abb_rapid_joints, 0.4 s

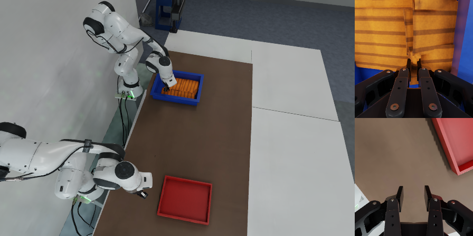R joints 10 -39 -12 -156 -9 118 -58, 337 -419 167, 0 0 -100, 90 -44 0, 37. L joints -7 -31 -12 -168 7 134 -17, 304 374 62, -1 21 -98, -3 -98 -21, 12. Camera 576 -625 1270, -11 53 -84, 98 21 1
T_ROB_R: MoveAbsJ [10.2,-39.4,-12.1,-156.1,-8.7,118.4,-58.0], vmax, fine, tool0;
T_ROB_R: g_MoveTo 36.7;
T_ROB_L: MoveAbsJ [-6.7,-31.3,-11.9,-168.1,6.9,134.4,-17.3], vmax, fine, tool0;
T_ROB_L: g_MoveTo 11.8;

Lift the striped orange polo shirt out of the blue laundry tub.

T_ROB_R: g_MoveTo 37.2;
T_ROB_L: MoveAbsJ [-9.0,-37.3,-11.5,-172.0,5.2,132.2,-17.3], vmax, fine, tool0;
T_ROB_L: g_MoveTo 0.5;
